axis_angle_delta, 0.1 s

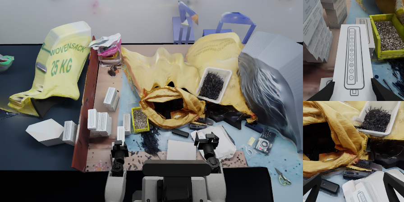R 447 -247 235, 94 0 -34, 1 -100 1, 89. L 423 270 136, 88 5 -47, 6 -100 -1, 42. Camera 55 57 1388, 47 1 -88, 0 -100 -1

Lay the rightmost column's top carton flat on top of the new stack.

left position: -3.4 0.8 -0.3; rotation: -0.08 0.02 1.00 1.3; gripper: 3.5
